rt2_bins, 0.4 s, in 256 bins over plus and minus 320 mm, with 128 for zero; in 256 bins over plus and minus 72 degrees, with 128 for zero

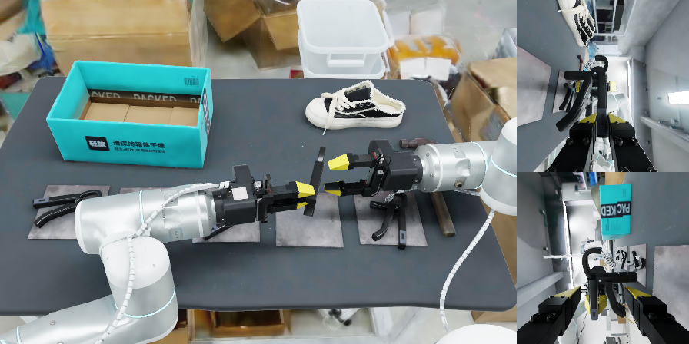R 703 -184 146, -10 100 1, -4 1 -100, 66. L 643 -128 166, 18 -98 -2, 3 -1 100, 16. Camera 141 -4 849, 63 -3 -77, -2 -100 2

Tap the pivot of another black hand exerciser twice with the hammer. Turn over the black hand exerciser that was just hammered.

0 127 135 129 128 128 128 59 128 128 128 128 128 128 255
